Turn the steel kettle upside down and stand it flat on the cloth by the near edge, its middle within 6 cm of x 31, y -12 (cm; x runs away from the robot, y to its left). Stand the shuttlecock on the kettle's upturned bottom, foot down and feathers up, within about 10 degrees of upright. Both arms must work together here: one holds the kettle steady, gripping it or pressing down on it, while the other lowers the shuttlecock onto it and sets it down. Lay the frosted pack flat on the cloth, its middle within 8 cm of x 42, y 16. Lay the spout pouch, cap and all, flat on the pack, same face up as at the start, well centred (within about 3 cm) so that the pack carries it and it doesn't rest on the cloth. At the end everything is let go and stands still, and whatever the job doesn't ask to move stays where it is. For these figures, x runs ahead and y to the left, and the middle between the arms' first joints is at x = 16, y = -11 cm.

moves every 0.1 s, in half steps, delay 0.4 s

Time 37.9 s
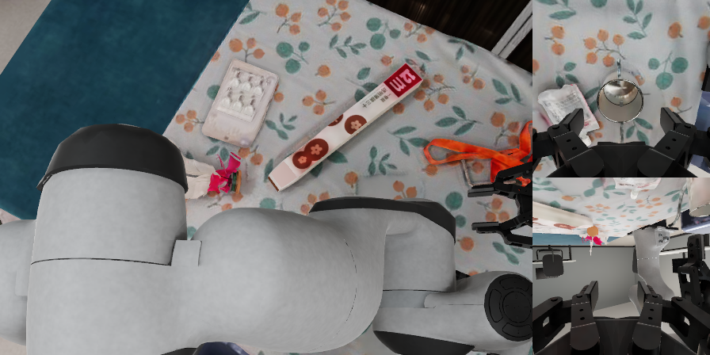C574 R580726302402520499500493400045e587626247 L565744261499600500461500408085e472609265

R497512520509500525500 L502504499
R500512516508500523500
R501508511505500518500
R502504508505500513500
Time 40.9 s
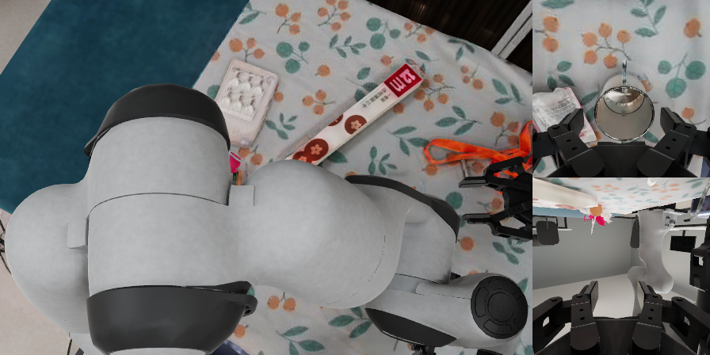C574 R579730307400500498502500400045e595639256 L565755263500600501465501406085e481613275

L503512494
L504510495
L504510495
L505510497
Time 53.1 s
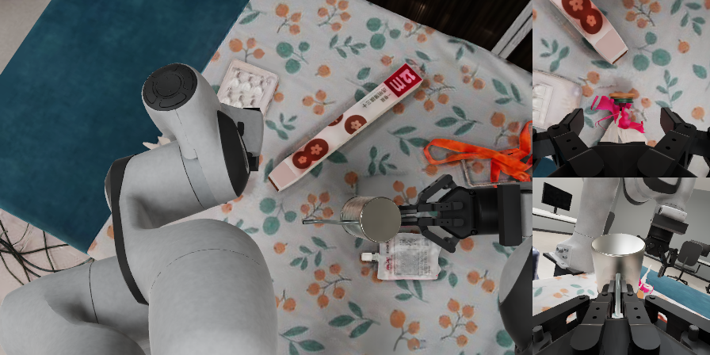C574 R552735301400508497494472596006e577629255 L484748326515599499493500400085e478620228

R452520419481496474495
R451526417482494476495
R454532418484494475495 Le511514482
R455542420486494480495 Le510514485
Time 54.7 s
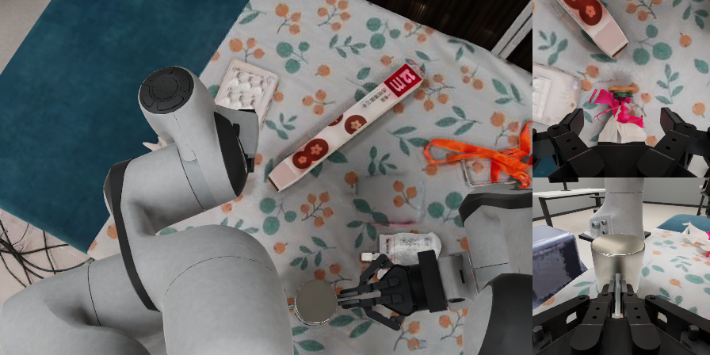C574 R532756270407534487487503599005e566621248 L482749325514599499494500400085e481623227

R496528500506496499495
R495526503506496499495
R495522503506496499495
R495518503506496499495
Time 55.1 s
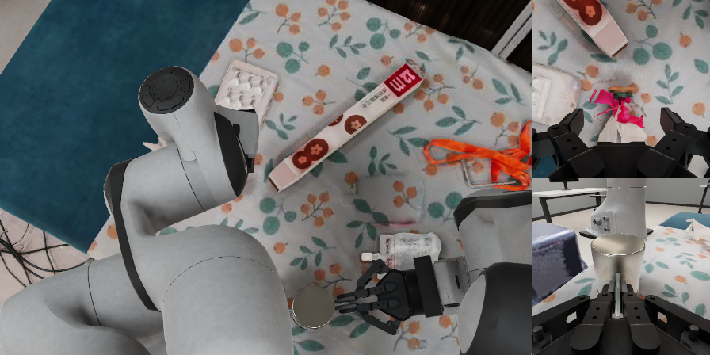C574 R531759269407533487487503599005e566623250 L482749325514599499494500400085e481623227

R497514502506496499495
R497512502506496499495
R497510502506498499495
R497506502
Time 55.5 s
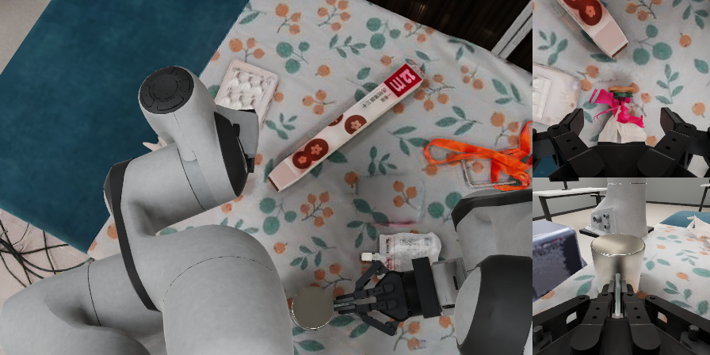C574 R531761268407533487487503599005e566624252 L482749325514599499494500400085e481623227

R498504501
R500504500
R502504499
R502504499
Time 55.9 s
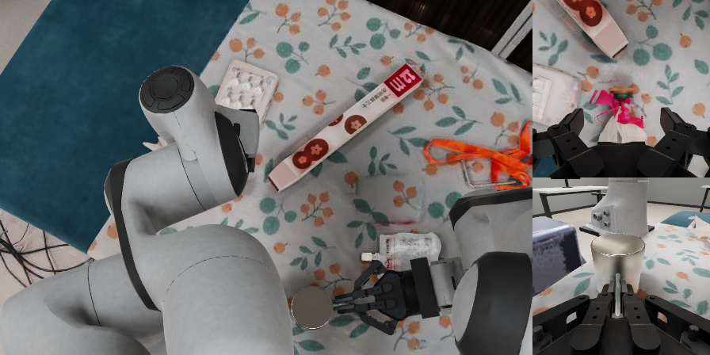C574 R531762269407534487486501599005e566625253 L483749325514599499494500400085e481623227

R502504499
R502504499
R502504499
R502504499
R502504499
R502504499
R502504499 L501522506488500502500
R502504499 L503544510476500502500
R502504499 L506562510470502503500
R502504499 L511566512470502501500
R502504499 L518556511477502497500
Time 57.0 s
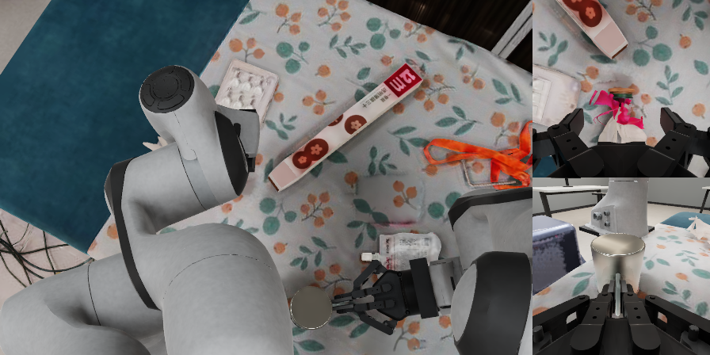C574 R530762269407534487486500599005e566625253 L483749325514599499494499400085e482622229

R502504499 L521548504485500494500
R502504499 L517542497494500497500
R502504499 L510538494
R502504499 L504526491
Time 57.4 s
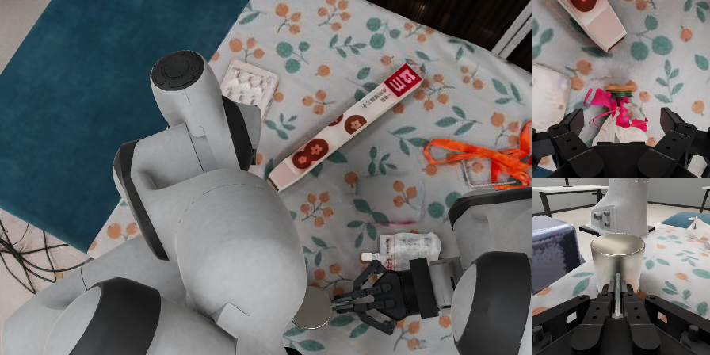C574 R530762269407534487486500599005e566625253 L482756326511599487494487401085e485617245

R502504499 L501522493e485494538
R502504499 L497520495
R502504499 L495522496
R502504499 L495522496
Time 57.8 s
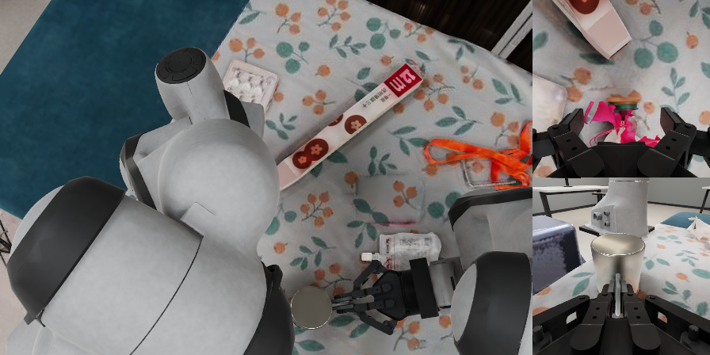C574 R530762269407534487486500599005e566625253 L485762326514597483494483402085e480612261

R502504499 L497524495
R502504499 L497518495
R502504499 L497512495e485496527
R502504499 L497506495e493498513
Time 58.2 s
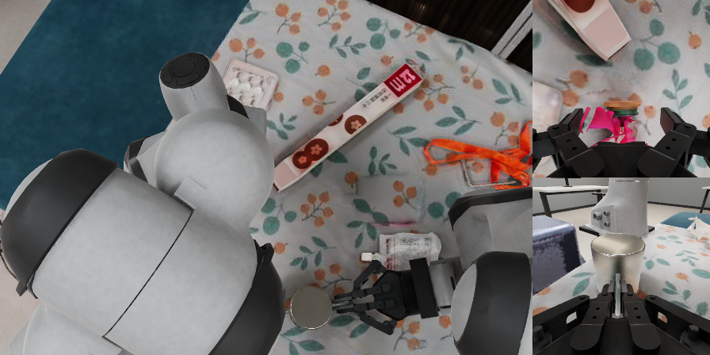C574 R530762269407534487486500599005e566625253 L485764326514597483494483402085e478611266

R502504499 L494504497
R502504499 L492504498
R502504499 L491504496
R502504499 L491504496
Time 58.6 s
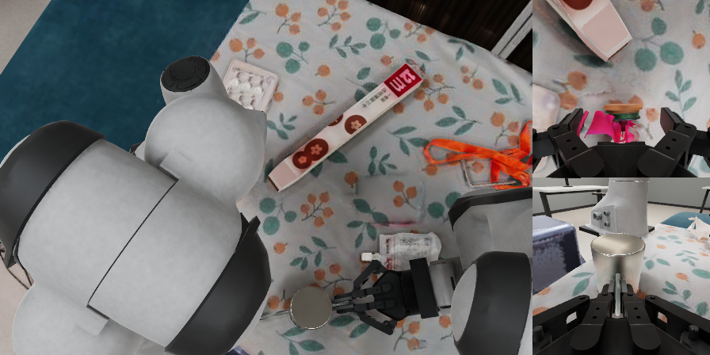C574 R530762269407534487486500599005e566625253 L486766326515597482494483402085e475611271

R502504499 L492504493
R502504499 L492504493
R502504499 L494504494
R502504499 L495502496
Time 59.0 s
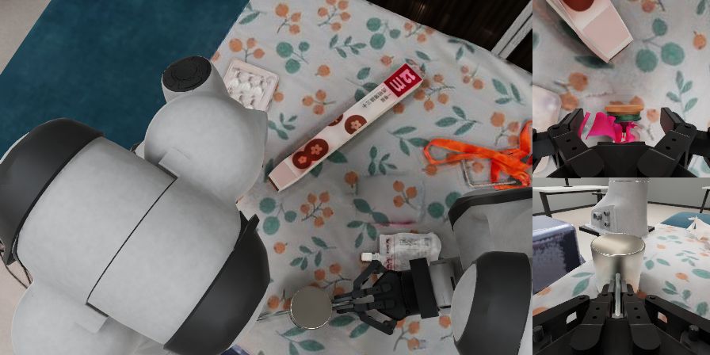C574 R530762269407534487486500599005e566625253 L486766326514597483493484402085e475611271

R502504499
R502504499
R502504499
R502504499
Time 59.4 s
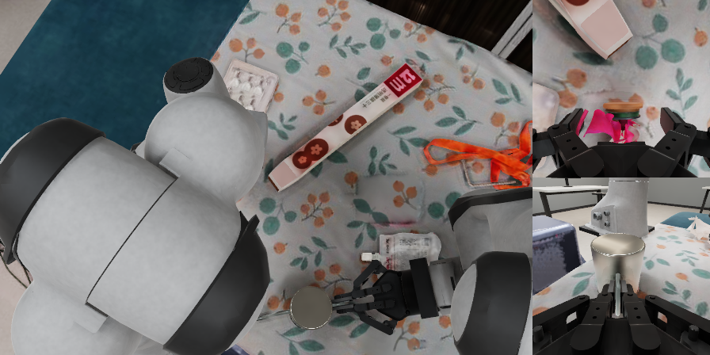C574 R530762269407534487486500599005e566625253 L485767325513598483494483402085e475611271

R502504499 L500500500500500500460
R502504499 L500498500500500500460
R502504499 L500500500500500500460
R502504499 L500500500500500500460
R502504499 L500500500500500500460
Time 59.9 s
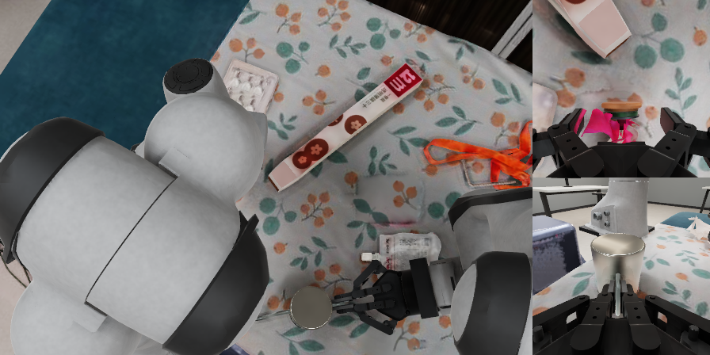C574 R530762269407534487486500599005e566625253 L485767325512598483494483402083e475611271

R502504499 L500498500500500500460
R502504499 L500500500500500500460e514504492
R502504499 L500500500500500500460e516504491
R502504499 L502452499497498499460
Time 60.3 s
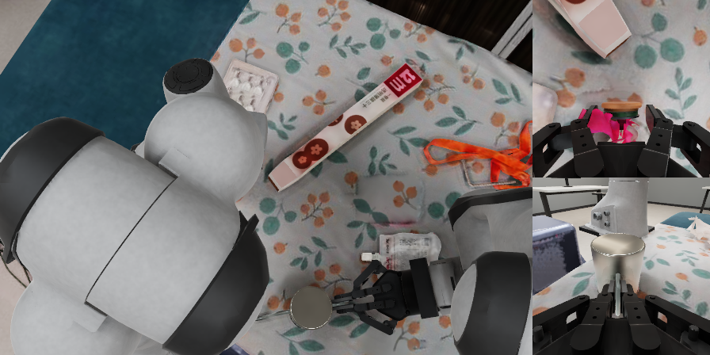C574 R530762269407534487486500599005e566625253 L485767325512598483494483402049e475611271

R502504499 L502406499496494500460
R502504499 L506384494487480501490e578548305
R502504499 L512374498484470504490e578552312
R502504499 L519386496482464508490
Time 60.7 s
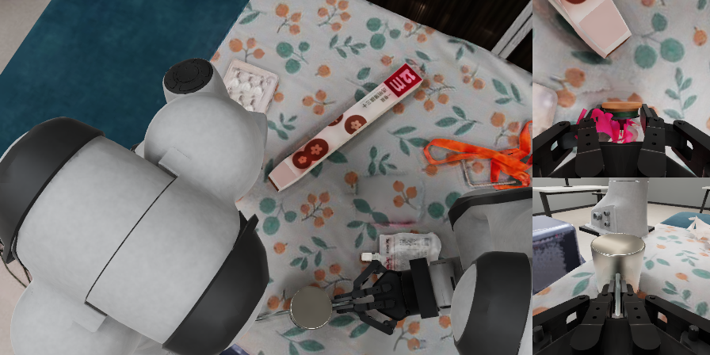C574 R530762269407534487486500599005e566625253 L485767325513598482494483402041e476611269

R502504499 L520404491478462510490
R502504499 L523424480474460508490
R502504499 L528436473472458507490
R502504499 L535444464469458506490
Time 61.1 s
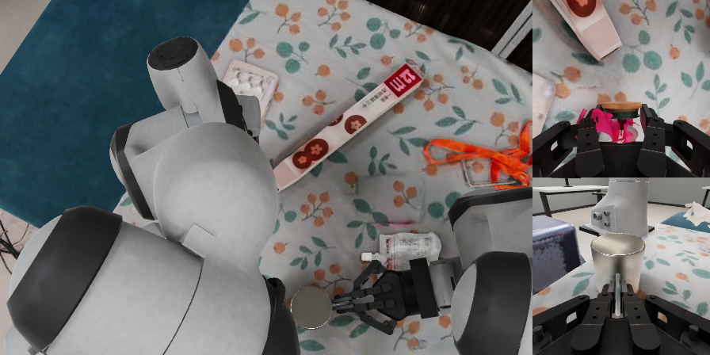C574 R530762269407534487486500599005e566625253 L485755323517595474506473404041e482614255

R502504499 L539448460467458507490
R502504499 L543452455465458508490
R502504499 L544456452466460510490
R502504499 L546460447465460511490
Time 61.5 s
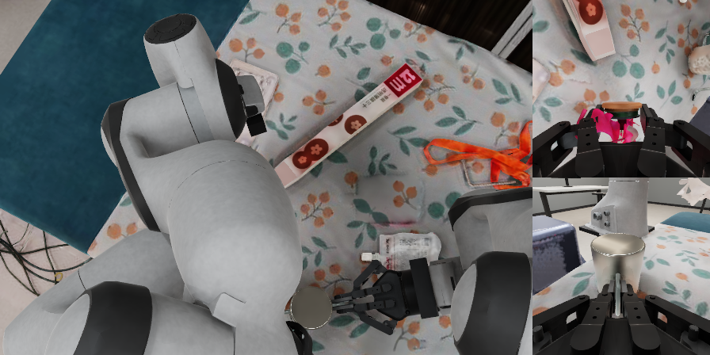C574 R530762269407534487486500599005e566625253 L487746320520592466527462412041e487618245

R502504499 L549462445466462512490
R502504499 L553466440464462513490
R502504499 L559470437466462512490
R502504499 L564476434464462513490
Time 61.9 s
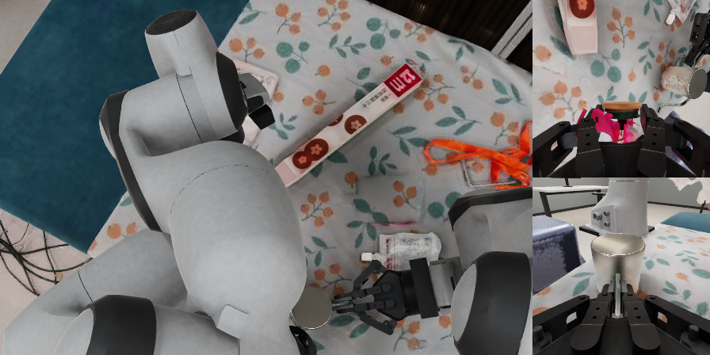C574 R530762269407534487486500599005e566625253 L491741313524586455548449428041e487619243

R502504499 L565480431465464515490
R502504499 L562488426463466516490
R502504499 L558492424463466516490
R502504499 L557496422462466519490
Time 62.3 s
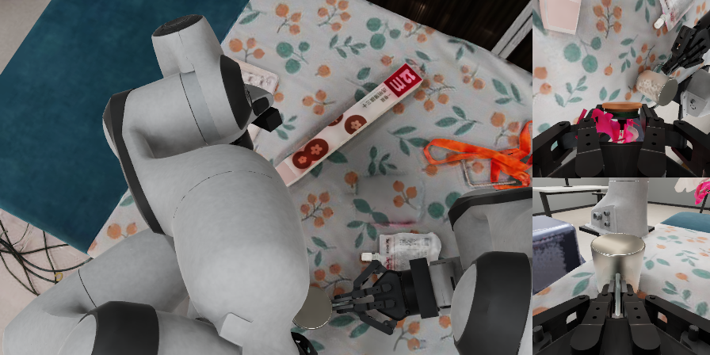C574 R530762269407534487486500599005e566625253 L496738304528579445565442450041e488619242

R502504499 L554496421461468520490
R502504499 L555498423461468520490
R502504499 L554500424459470521490
R502504499 L553502427459470521490
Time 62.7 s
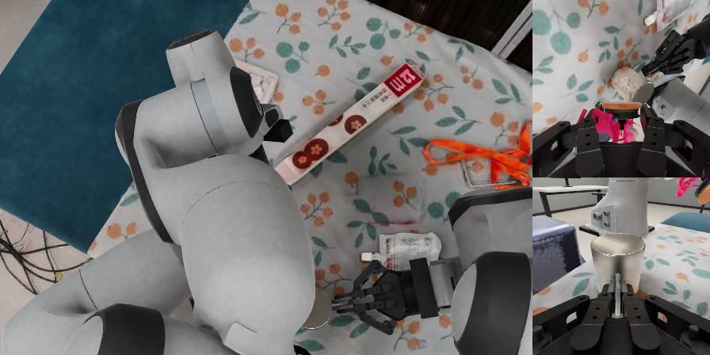C574 R530762269407534487486500599005e566625253 L503737295532570436578442475041e488620240

R502504499 L554502428456472520490
R502504499 L551502432454472521490
R502504499 L550502438454474521490
R502504499 L546502447452474520490
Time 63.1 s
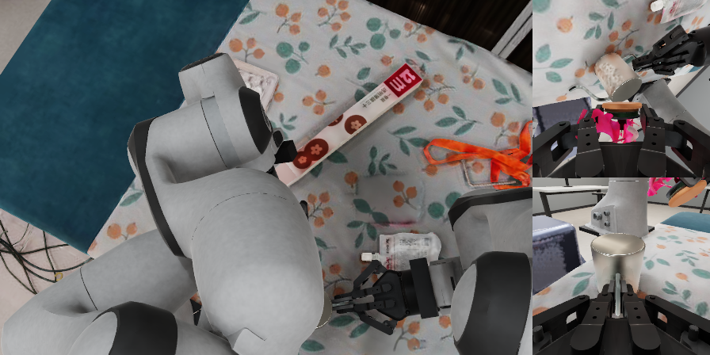C574 R530762269407534487486500599005e566625253 L509738284534562430587450499041e488620240

R502504499 L543502455452474520490
R502504499 L542504465452474520490e499480613
R502504499 L544504475454474521490e508490612
R502504499 L543510487459476521490
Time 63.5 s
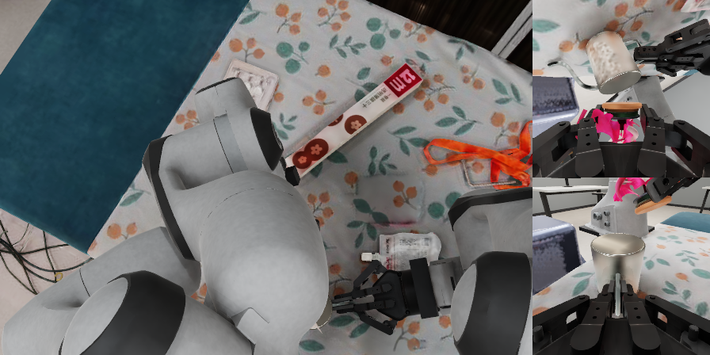C574 R530762269407534487486500599005e566625253 L513741274535552422592466519041e488618245

R502504499 L540514494464480518490
R502504499 L535514497469484515490
R502504499 L527514499478490510490
R502504499 L520518503488494507490
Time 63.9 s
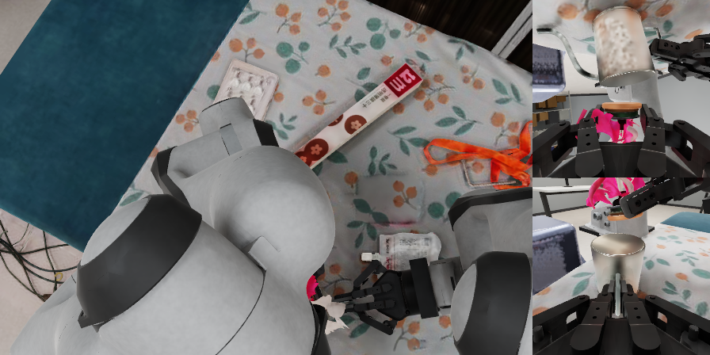C574 R530762269407534487486500599005e566625253 L515743267538539416593486535041e490617258

R502504499 L516520505493496504490
R502504499 L514522504495498503490
R502504499 L512522505
R502504499 L512520505
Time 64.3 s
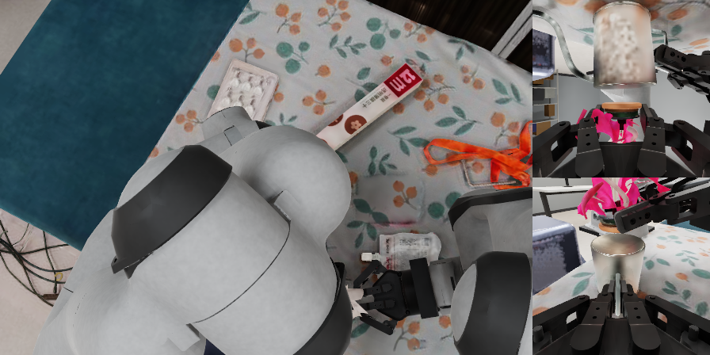C574 R530762269407534487486500599005e566625253 L518745266541530414590498543041e495620266

R502504499 L510514506
R502504499 L510508506
R502504499 L512504505499498494490
R502504499 L512502505499498494490
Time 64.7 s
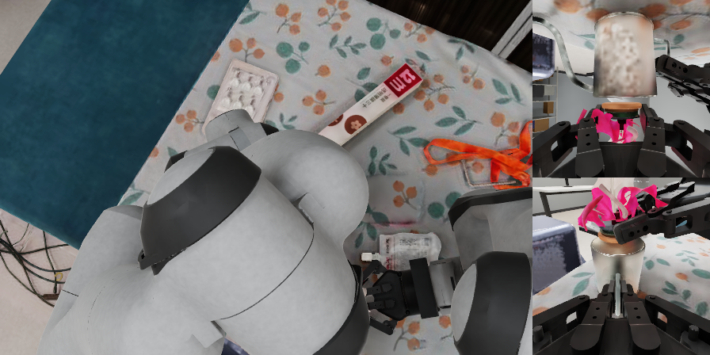C574 R530762269407534487486500599005e566625253 L519748266541530414590501543041e499623267

R502504499 L511502503499498494490
R502504499 L508504502
R502504499 L504504503
R502504499
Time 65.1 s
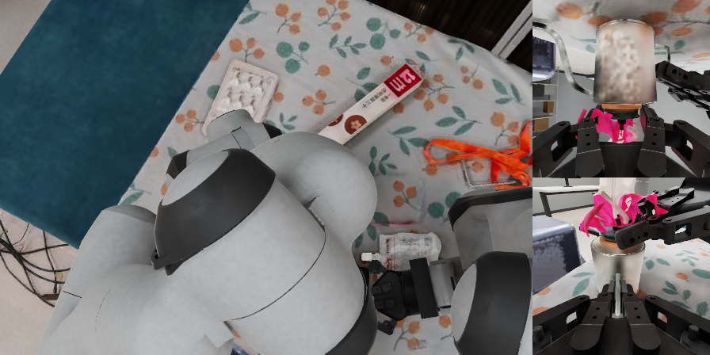C574 R530762269407534487486500599005e566625253 L519749266540530414590502543041e501625267

R502504499
R502504499
R502504499
R502504499
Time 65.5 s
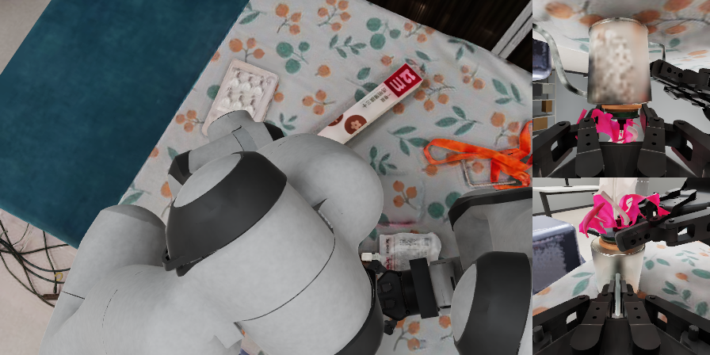C574 R530762269407534487486500599005e566625253 L520749266542529414590500544041e503626267

R502504499
R502504499 L500502500500498500535
R502504499 L500502500500498500535
R502504499 L500500500500498500535
R502504499 L497500499500500500527
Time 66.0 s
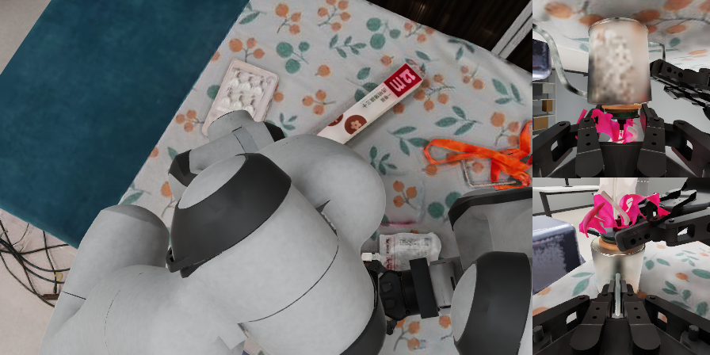C574 R530762269407534487486500599005e566625253 L520749266542528414590500543041e504627267

R502504499 L497498499500500500518
R502504499 L497496502500500500509
R502504499 L483486528
R502504499 L472476552
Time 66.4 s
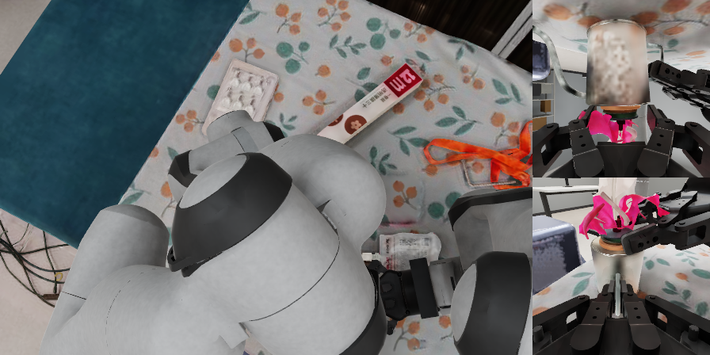C574 R530762269407534487486500599005e566625253 L520750267542528414590500544061e504627267

R502504499 L468472557
R502504499 L463464569
R502504499 L461456573
R502504499 L459452574e502506529
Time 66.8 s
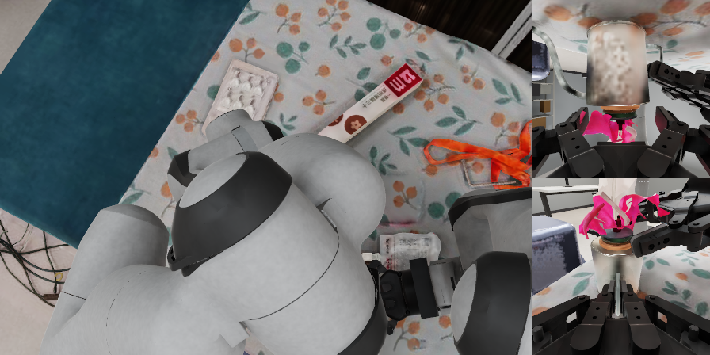C574 R530762269407534487486500599005e566625253 L520750268543529414589500545075e504627268

R502504499 L469460554e506508519
R502504499 L472466548
L473470538497506502500
R502504499 L472470536497506502500
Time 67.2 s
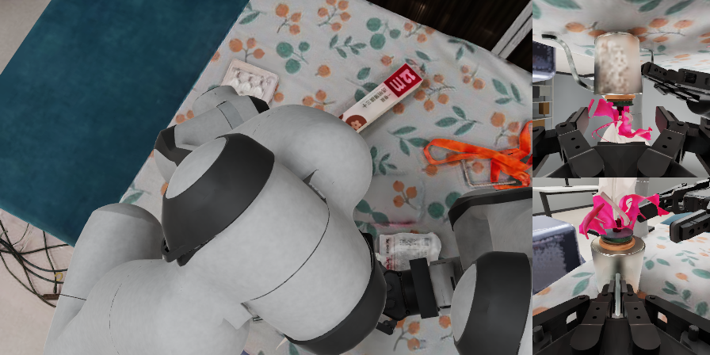C574 R530762269407534487486500599005e566625253 L515746278544530415589499546075e503626272

R502504499 L473470534496506500500
R502504499 L475472530496504500500
R502504499 L479474523
R502504499 L481476520
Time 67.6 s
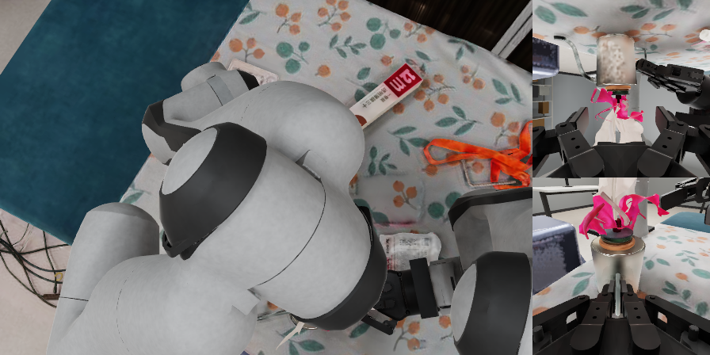C574 R530762269407534487486500599005e566625253 L512743286544530415589499546075e503627276

R502504499 L482476517496504500500
R502504499 L484476516496506500500
R502504499 L482476517496506500500
R502504499 L484476512
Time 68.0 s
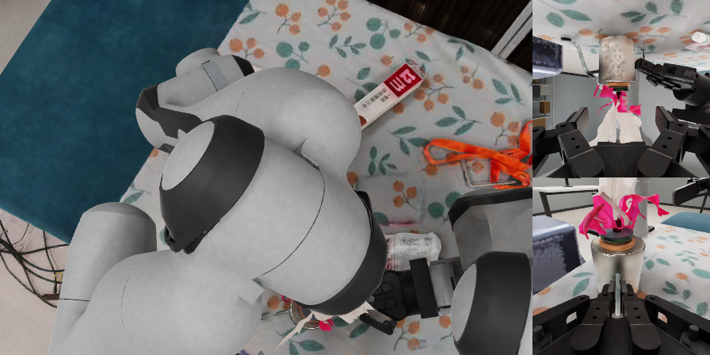C574 R530762269407534487486500599005e566625253 L509741290544530415589499546075e503627278

R502504499 L486480508
R502504499 L488480502
R502504499 L488482500
L488482500
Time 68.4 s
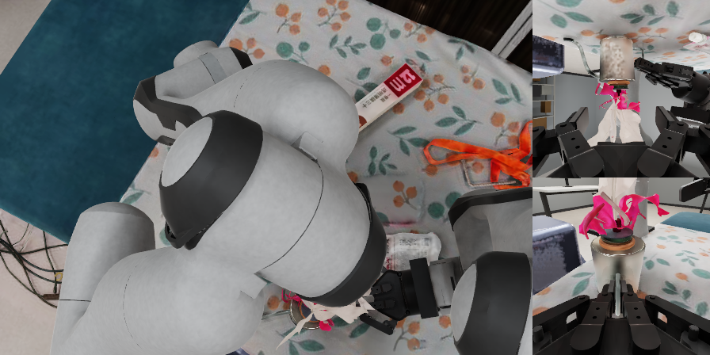C574 R530762269407534487486500599005e566625253 L508740293543530415589499545075e503628280

R502504499 L488482500
R502504499 L491486500
R502504499 L496492500
R502504499
